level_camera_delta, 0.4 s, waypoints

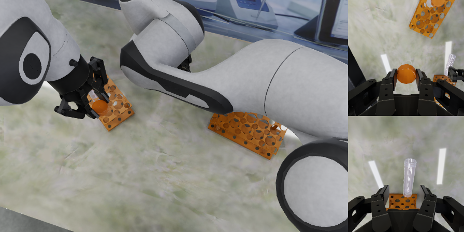R 24 761 405, 31 94 -12, 43 -3 90, 53. L -164 596 266, 22 97 -10, 46 -2 89, 32. Camera 872, 0 93 37, 100 0 0

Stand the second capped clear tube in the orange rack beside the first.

R513539510491507491500 L499498493497496499468
